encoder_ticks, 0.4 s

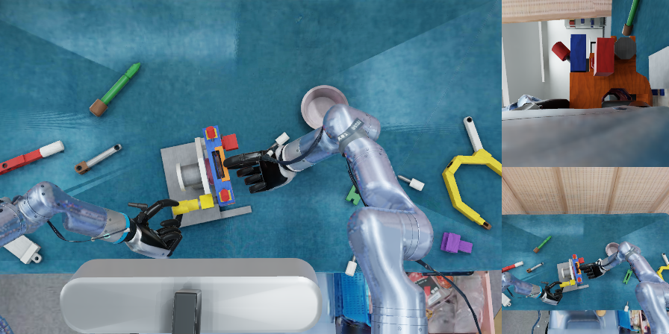R joints 87 -91 -9 -30 11 -67 70, 401 18 161, 18 98 1, 0 1 -100, 35, tips -17 92 118, -34 117 143, -35 76 91, -47 74 74, -61 70 60. L joints -69 -65 4 -86 -6 -40 -114, 316 120 119, 76 -45 -47, -59 -16 -79, 25, tips 8 95 117, 30 113 145, 31 83 91, 43 84 73, 56 79 58. Camera 235 -33 1152, 16 0 -99, 1 -100 0
3040,1016,1949,1703,2171,1288,2848,35,-17,92,118,-34,117,143,-35,76,91,-47,74,74,-61,70,60,1267,1306,2092,1065,1982,1592,745,25,8,95,117,30,113,145,31,83,91,43,84,73,56,79,58

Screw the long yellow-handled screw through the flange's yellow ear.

3040,1016,1949,1703,2171,1288,2848,0,-17,92,119,-34,116,143,-35,76,91,-47,74,74,-61,70,60,1421,1319,1987,763,2048,2097,927,0,8,95,117,30,113,145,31,83,91,43,84,73,56,79,58
